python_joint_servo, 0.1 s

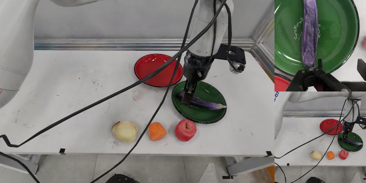R joints 37 90 167 -64 -57 -91 -21, 519 -161 94, -2 -7 -100, -99 -15 3, 64. Camera 151 -165 526, 53 32 -78, 51 -86 0
arm.servo_j([0.652, 1.567, 2.917, -1.109, -0.988, -1.580, -0.364])
arm.gripper.move(0.064)

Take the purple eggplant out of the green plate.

arm.servo_j([0.635, 1.639, 2.910, -0.989, -1.001, -1.617, -0.414])
